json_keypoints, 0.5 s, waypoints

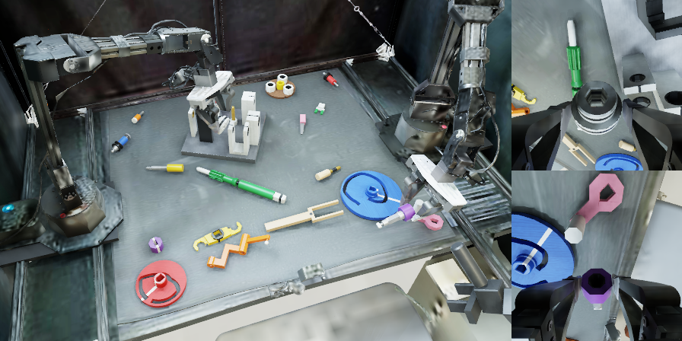R -254 -279 77, -2 30 -95, -100 -6 0, 34. L 85 82 151, -21 -7 -97, 74 -66 -12, 48. Camera -712 228 864, 64 -19 -74, -29 -96 0
{"right": {"points": [-251.4, -315.2, 190.8, -227.2, -277.1, 76.5, -280.6, -280.1, 76.7]}, "left": {"points": [110.7, 89.5, 268.1, 110.1, 59.1, 147.2, 60.2, 103.9, 155.1]}}

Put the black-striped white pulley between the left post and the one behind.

{"right": {"points": [-251.2, -315.3, 190.9, -243.8, -278.1, 76.6, -263.7, -279.2, 76.7]}, "left": {"points": [137.9, 86.1, 258.2, 115.6, 30.3, 153.7, 95.0, 41.0, 155.0]}}
